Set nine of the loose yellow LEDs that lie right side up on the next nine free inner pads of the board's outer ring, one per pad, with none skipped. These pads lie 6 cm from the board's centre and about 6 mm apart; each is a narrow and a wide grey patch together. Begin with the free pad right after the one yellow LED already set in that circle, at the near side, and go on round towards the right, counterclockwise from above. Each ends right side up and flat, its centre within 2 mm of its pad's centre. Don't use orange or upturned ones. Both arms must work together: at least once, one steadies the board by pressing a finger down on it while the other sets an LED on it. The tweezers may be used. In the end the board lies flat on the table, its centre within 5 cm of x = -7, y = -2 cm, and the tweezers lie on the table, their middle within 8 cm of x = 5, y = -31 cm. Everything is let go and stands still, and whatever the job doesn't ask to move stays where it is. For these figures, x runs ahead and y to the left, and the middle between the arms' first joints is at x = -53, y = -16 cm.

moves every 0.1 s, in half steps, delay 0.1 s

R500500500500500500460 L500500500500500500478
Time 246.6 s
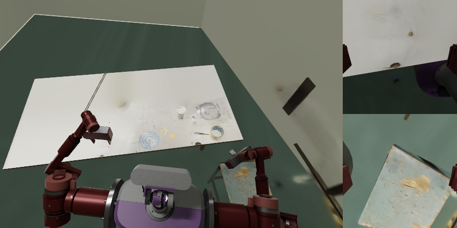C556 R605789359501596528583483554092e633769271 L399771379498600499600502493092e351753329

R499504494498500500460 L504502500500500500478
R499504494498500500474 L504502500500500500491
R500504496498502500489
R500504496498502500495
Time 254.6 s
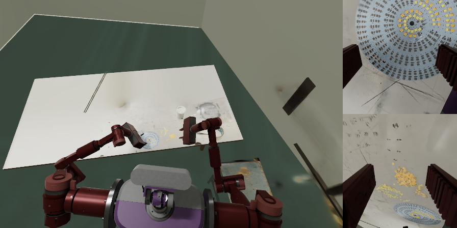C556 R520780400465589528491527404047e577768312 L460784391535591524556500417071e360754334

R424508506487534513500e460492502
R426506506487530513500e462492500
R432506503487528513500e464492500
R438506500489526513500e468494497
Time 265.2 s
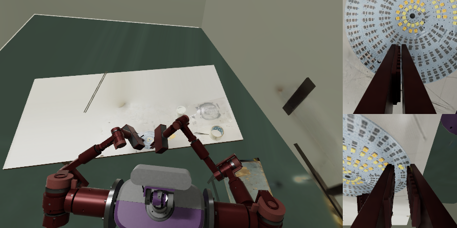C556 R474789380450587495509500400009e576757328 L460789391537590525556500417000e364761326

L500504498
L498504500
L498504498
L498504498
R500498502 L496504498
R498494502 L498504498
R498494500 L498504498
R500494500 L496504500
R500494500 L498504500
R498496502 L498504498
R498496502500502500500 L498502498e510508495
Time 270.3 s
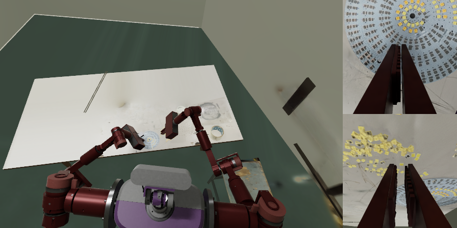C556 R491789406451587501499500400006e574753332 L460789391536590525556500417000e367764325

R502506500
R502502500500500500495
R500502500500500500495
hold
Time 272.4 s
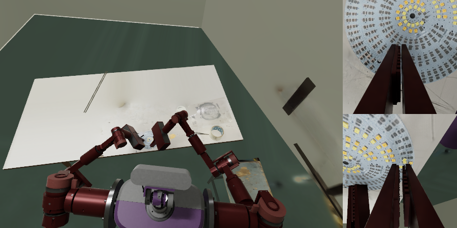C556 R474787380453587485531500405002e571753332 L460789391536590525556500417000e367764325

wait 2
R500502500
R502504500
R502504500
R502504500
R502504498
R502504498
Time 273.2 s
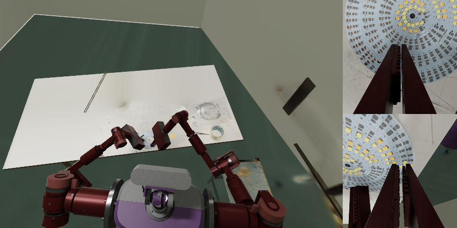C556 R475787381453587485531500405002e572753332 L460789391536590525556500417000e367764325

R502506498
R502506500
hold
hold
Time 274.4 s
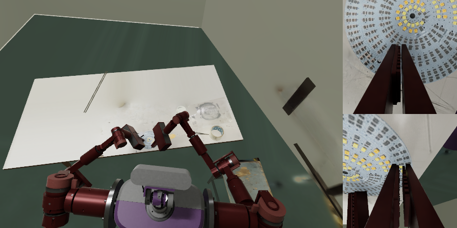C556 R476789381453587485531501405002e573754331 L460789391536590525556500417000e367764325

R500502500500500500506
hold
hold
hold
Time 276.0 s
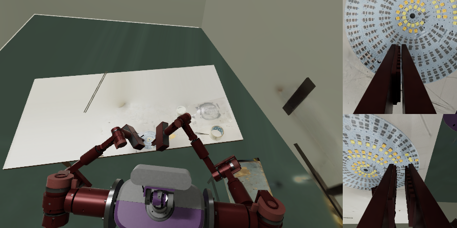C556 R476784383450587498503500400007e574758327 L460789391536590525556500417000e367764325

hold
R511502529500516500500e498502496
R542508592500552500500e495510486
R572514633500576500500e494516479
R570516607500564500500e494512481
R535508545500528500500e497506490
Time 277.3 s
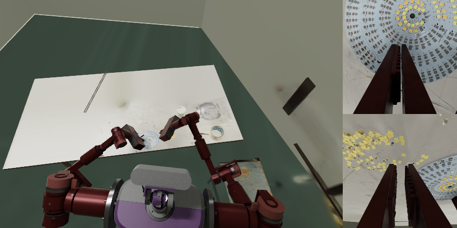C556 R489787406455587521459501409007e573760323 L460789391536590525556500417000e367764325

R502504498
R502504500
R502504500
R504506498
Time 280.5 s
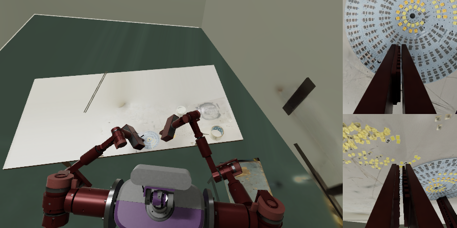C556 R488787403452587513476501403002e574758326 L460789391536590525556500417000e367764325

R458502442500448498500e484478522
R459500434498440500500e482474524
R465498433498440500500e483472526
R472496443498446500500e484474524
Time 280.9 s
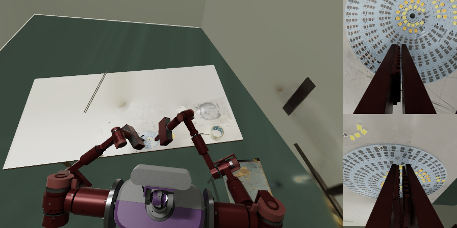C556 R480787391452587493515500401002e571754330 L460789391536590525556500417000e367764325

R479496454500458502500e488480517
R489496473500476502500e493488509
R497498490500490500500e496496504
hold
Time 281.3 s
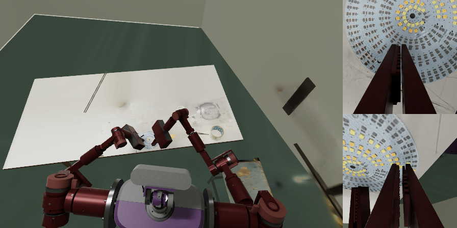C556 R476787382454587481540501408002e569751333 L460789391536590525556500417000e367764325

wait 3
R500502500 L498502498
R502504498
R502504498 L498502500
R502504500
R502504500
R502506498
R502506498 L498502500e512508495
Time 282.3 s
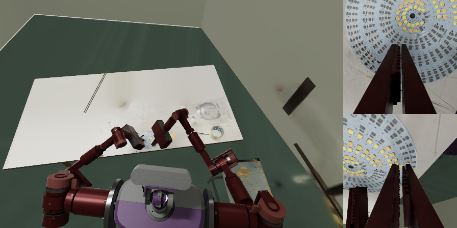C556 R476787382455587481541501409002e569751333 L460789391536590525556500417000e368764325

R502504500 L498500498e514508495
R502504500 L500502498
hold
hold
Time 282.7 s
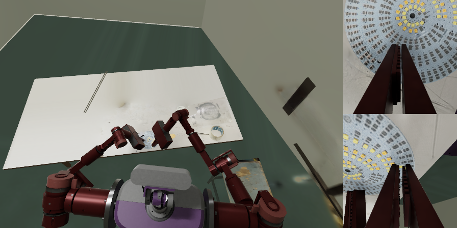C556 R477788382455587480541500409002e569751333 L460789391536590524556500417000e369765324

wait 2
R502500498
R502502496
R502504498
hold
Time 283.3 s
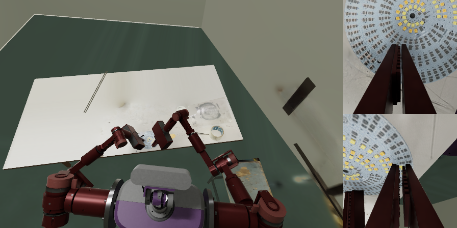C556 R477788381455587480541500409002e570752332 L460789391536590524556500417000e369765324

R500502500500500500514
R500500500500500500506
hold
hold
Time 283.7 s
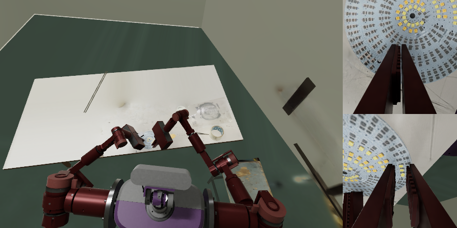C556 R477789381455587480541500409008e570752332 L460789391536590524556500417000e369765324

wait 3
R500494500
R496488500
R499484506500516500500
R501482510500532500500
R503484510500536502500
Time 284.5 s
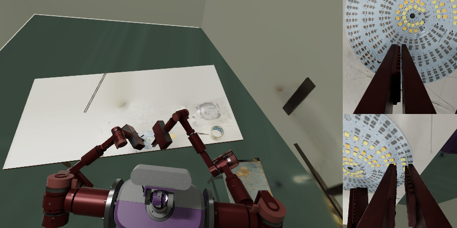C556 R477786382453587485530500405006e570753331 L460789391536590524556500417000e369765324

R503486510500536502500
R502492504500522500500
hold
hold
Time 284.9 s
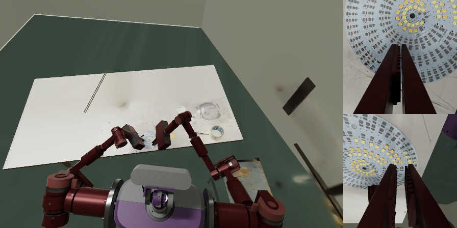C556 R477784383451587493514500401006e572756328 L460789391536590524556500417000e369765324

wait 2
R523506546500518500500e510498503
R573518625500550500500e529498507
R593520639500556500500e535498506
R554512571500528500500e521500504
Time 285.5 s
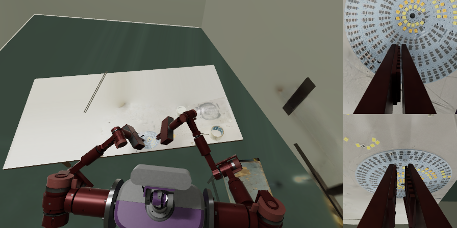C556 R489787403451587507486500401006e575756329 L460789391536590524556500417000e369765324

R511502513
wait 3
R500502500
R502504500
R502504500
R502504498
R502504498
R502504498
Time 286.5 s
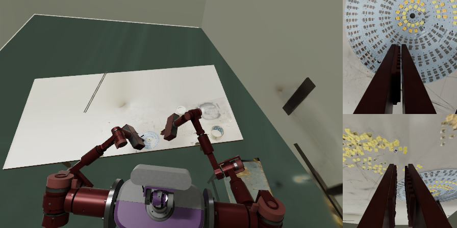C556 R491787404451587508484500401006e577756329 L460789391536590524556500417000e369765324

R502504500
R502506500
R502504500
hold
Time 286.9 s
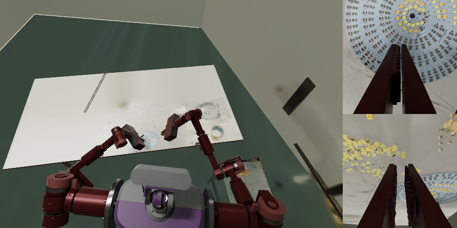C556 R491788404451587508484500401006e578757328 L460789391536590524556500417000e369765324

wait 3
R500502498
R502504496
R502506496
R500504498
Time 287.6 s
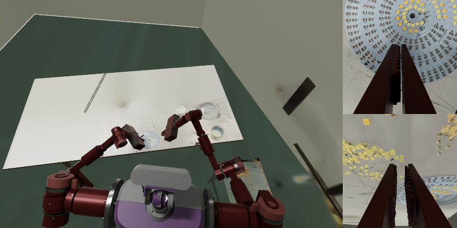C556 R492789404451587508484500401006e578757328 L460789391536590524556500417000e369765324

R500502500
R500504500
R502502498
R504500498
R504500498
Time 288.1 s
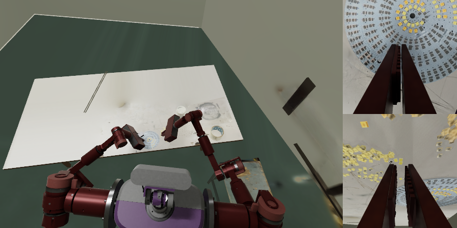C556 R492789403451587508484500401006e578758327 L460789391536590524556500417000e369765324

R504500498
R504500500
R504498500
R504500500
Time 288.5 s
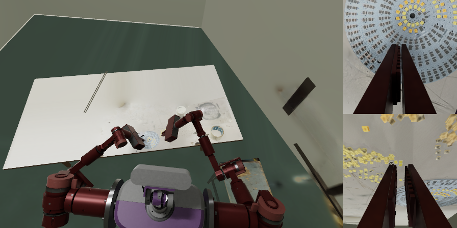C556 R492789403451586508484501401006e579758327 L460789391536590524556500417000e369765324

R504500500
R506498499
R504500500
hold
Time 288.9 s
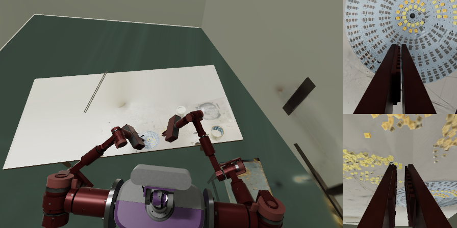C556 R493789403451587508484501401006e580758327 L460789391536590524556500417000e369765324

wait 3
R502500500
R504500500
hold
R502502500
R502502500500500500495
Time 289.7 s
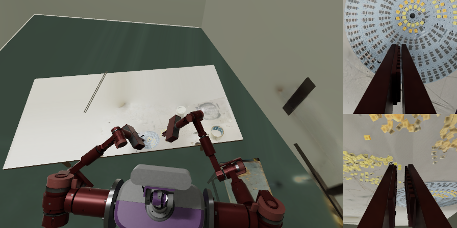C556 R494789403450586508484500401006e580758327 L460789391536590524556500417000e369765324

R500500500500500500495
hold
hold
hold
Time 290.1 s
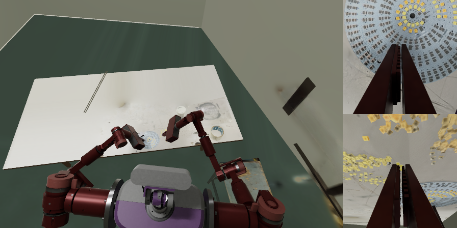C556 R494789403450586508484500401001e580758327 L460789391536590524556500417000e369765324

R498494500500500500508
R498488502
R496484498500484500500
R493482495500468500500
R496488496500480500500
R498496500
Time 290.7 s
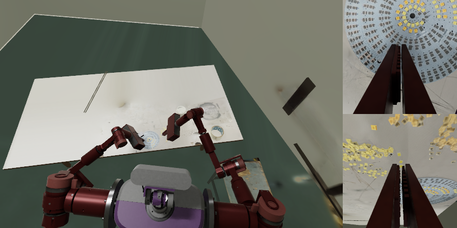C556 R494787403450587502497501400001e579755330 L460789391536590524556500417000e369765324

hold
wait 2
R491500491500494500500e494496503
R471500469500476498500e479490508
R448502445500456498500e461480514
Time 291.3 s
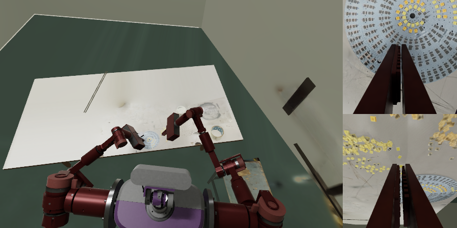C556 R491787399451587498505500400001e577753332 L460789391536590524556500417000e369765324

R436500430500444500500e451474515
R438498426498440500500e447472516
R449496435498450500500e453474513
R470496459500468502500e473484507
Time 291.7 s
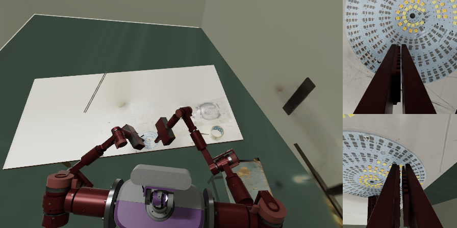C556 R478787385456587478545500411001e569750334 L460789391536590524556500417000e369765324

R488498483500488502500e490494503
hold
hold
hold
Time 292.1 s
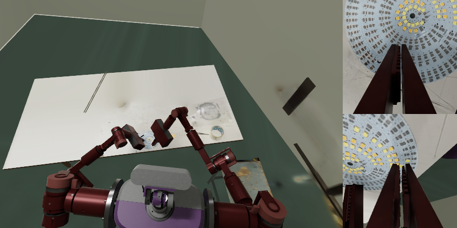C556 R476787382456587476550501413001e566748334 L460789391536590524556500417000e369765324

hold
R502502500
L500500498
R502504500
R502504498
R502506498 L498502500
R502504500
R504504500 L500500500
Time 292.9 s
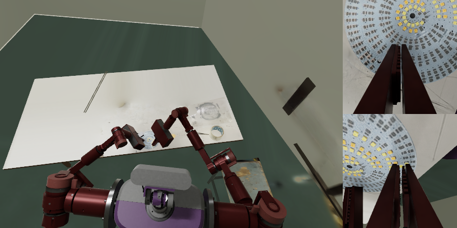C556 R477787382456587476550501413001e567749334 L460789391536590524556500417000e369765324

R504506498 Le514508495
R502504500 Le514508495
hold
hold
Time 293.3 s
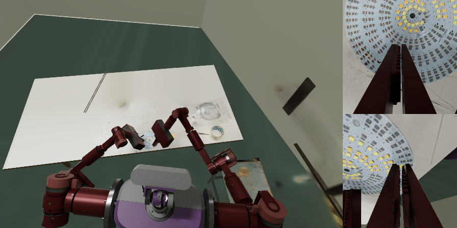C556 R478788382457587476550501413001e567749334 L460789391536590524556500417000e371766324

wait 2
R502502498
R504504498
R502504498
R502504498
R500502500500500500514
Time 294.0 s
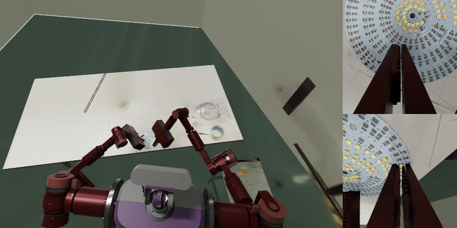C556 R478789382457587476550500413001e567749334 L460789391536590524556500417000e371766324

R500500500500500500506
hold
hold
hold
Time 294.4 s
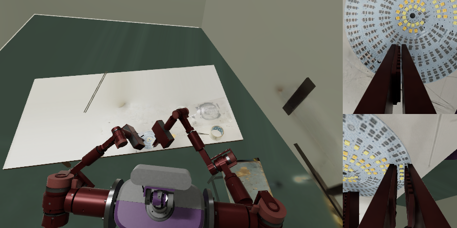C556 R478789382457587476550500413006e567750334 L460789391536590524556500417000e371766324

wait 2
R498494502
R498488502
R499482506500516500500
R501478510500532500500
R503478512500536500500
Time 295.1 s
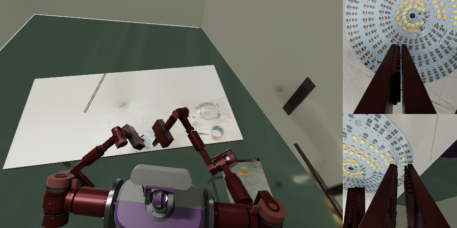C556 R478785383454587480540500408005e568751333 L460789391536590524556500417000e371766324

R505478512500536500500
R503488506500520500500
hold
hold
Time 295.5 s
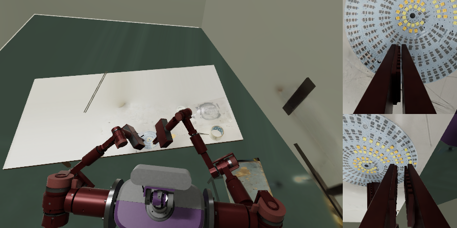C556 R478782384452587488525500403005e570754330 L460789391536590524556500417000e371766324

hold
R503502510500508500500e502502498
R515510531500528498500e509512491
R530516555500550496500e518520482
R543518570502564498500e524526477
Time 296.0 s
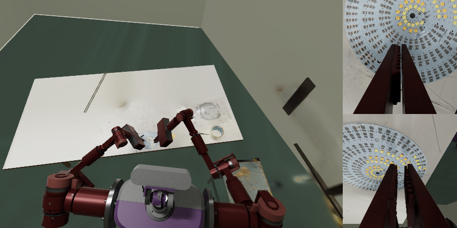C556 R482784391452588497504499400005e572756328 L460789391536590524556500417000e371766324

R552516573502566500500e527528473
R551512561502556502500e524524475
R534506539502534502500e514516484
R514504515500512502500e505506493
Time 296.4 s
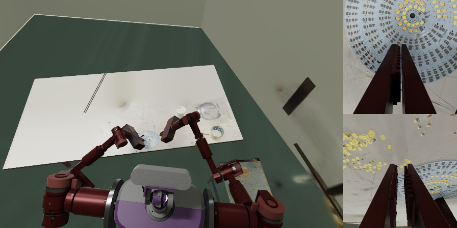C556 R491787403454587517466500406005e576760325 L460789391536590524556500417000e371766324

R502502504
hold
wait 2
R502502498
R502502498
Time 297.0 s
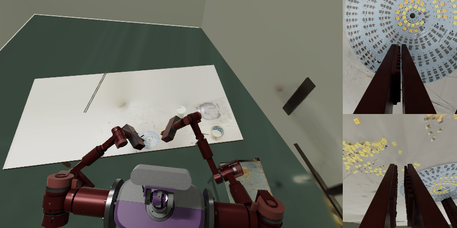C556 R491787404454587518465500406005e576761324 L460789391536590524556500417000e371766324

R502504500
R502504500
R502504500
R502504498
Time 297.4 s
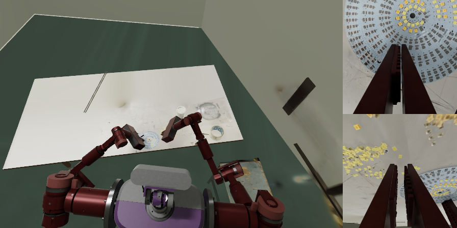C556 R492788404454587518464500407005e577761323 L460789391536590524556500417000e371766324

R502504498
R502506500
R502504500
hold
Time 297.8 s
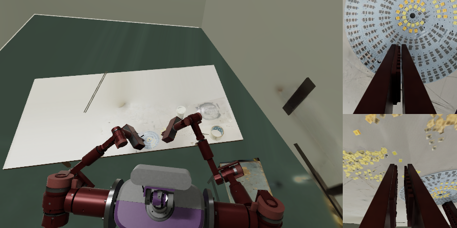C556 R492788403454587518464500407005e577761323 L460789391536590524556500417000e371766324

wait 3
R502504500
R504504498
R502506498
R500508500
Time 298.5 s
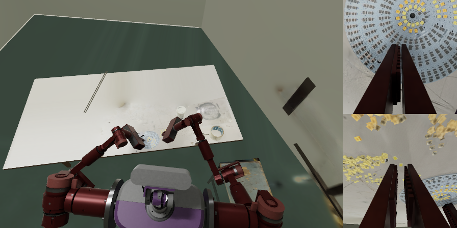C556 R493789403454587518464500407005e577762323 L460789391536590524556500417000e371766324

R500506500500500500495
R500502500500500500495
hold
hold
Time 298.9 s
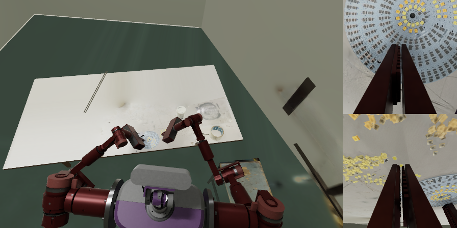C556 R493789403453586518464500407001e577761323 L460789391536590524556500417000e371766324

hold
R498492500500500500508
R498486502
R496484498500484500500
R493482495500468500500
R493482493500464500500
R493482493500464500500
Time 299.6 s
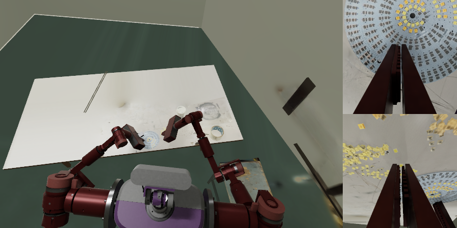C556 R492786403451587510482501402001e578759326 L460789391536590524556500417000e371766324

R496488496500480500500
R498494500
hold
hold
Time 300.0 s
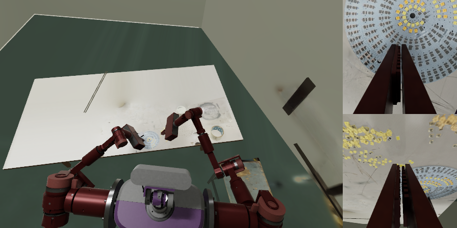C556 R491785403450587506491501400001e577755330 L460789391536590524556500417000e371766324

R496502496500496500500e496498502
R487504487500484498500e489492507
R475506474500468496500e477482514
R466504463500456498500e468476517
R463504454500448498500e462472518
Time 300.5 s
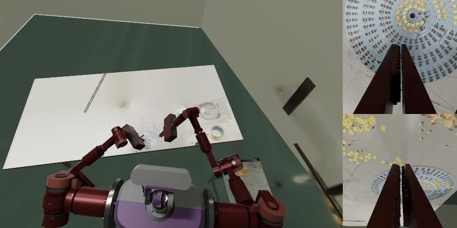C556 R487786397452588495513501401001e573753332 L460789391536590524556500417000e371766324

R463502450500444500500e458470518
R465500449498446500500e460468518
R471498455498452502500e463470516
R480496466498462502500e473478511
